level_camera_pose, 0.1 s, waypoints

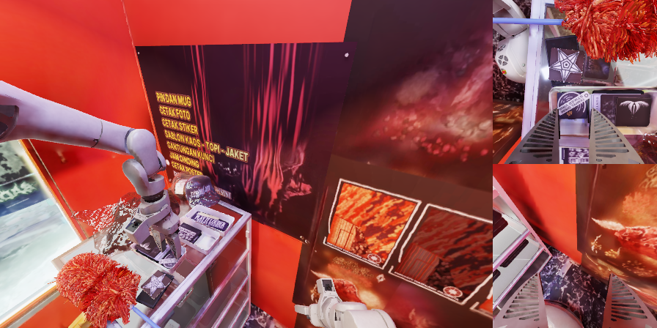R 250 857 381, -1 88 48, 100 2 -1, 119. L -261 594 436, 0 100 0, -90 0 43, 55. Base. Camera 644, 0 50 87, 100 0 0
R563714345499588548600502499119 L435648359500600500410500543055 B500500500

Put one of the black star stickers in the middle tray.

L435645359500600499410500543055
